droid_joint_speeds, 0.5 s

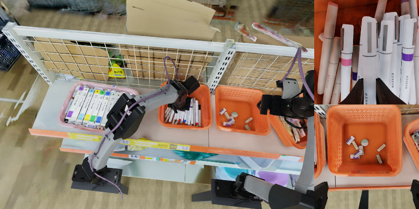R joints -14 74 90 -79 -7 -11, 271 -354 303, 46 1 -89, -1 -100 -2, 90. L joints -45 131 107 -50 -2 -37, 362 -42 59, 22 -16 -96, -14 -98 13, 13. Camera -85 47 909, 47 3 -88, 10 -99 2

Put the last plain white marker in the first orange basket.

[0.00, 0.00, 0.00, 0.00, 0.00, 0.00, 0.00, 0.00, 0.00, 0.00, 0.01, 0.00, 0.00, 0.66]
